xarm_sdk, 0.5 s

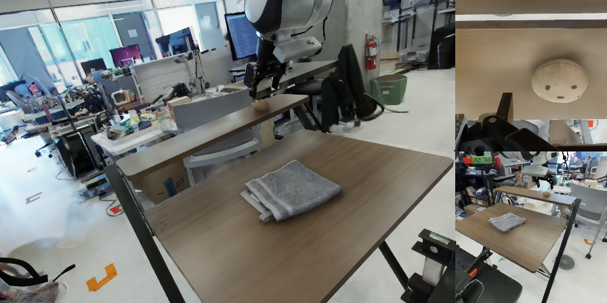R 862 -81 187, 42 0 -91, 0 100 0, 88. Camera 274 425 361, 79 -45 -40, -56 -80 -21
arm.set_servo_cartesian([862.1, -80.9, 187.5, -179.7, 24.8, 179.9])
arm.set_gripper_position(846)

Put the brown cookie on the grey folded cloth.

arm.set_servo_cartesian([880.7, -81.4, 147.2, -179.9, 24.8, 179.8])
arm.set_gripper_position(850)
